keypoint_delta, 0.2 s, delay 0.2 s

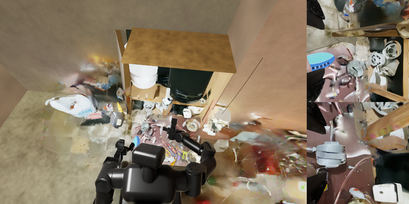R 177 1455 672, 5 81 59, 98 7 -18, 82. L -223 1373 510, 15 59 79, 98 -1 -19, 82. Camera 1547, 0 83 56, 100 -1 0

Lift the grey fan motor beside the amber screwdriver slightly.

R500509506498502499507502496
